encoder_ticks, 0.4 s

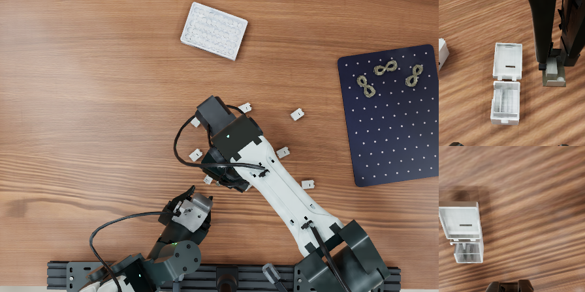R joints 40 121 86 -68 -22 67, 224 18 50, -40 19 -90, -49 -87 3, 10. L joints -61 73 2 31 -23 -21, 183 64 35, 69 -40 -61, -49 -87 1, 33. Camera 294 17 894, 0 1 -100, 2 -100 -1
2506,3430,3032,1274,1796,2807,10,1354,2880,2068,2400,1789,1809,33

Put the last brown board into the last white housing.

2512,3447,3057,1283,1796,2821,6,1374,2931,2070,2451,1809,1829,33
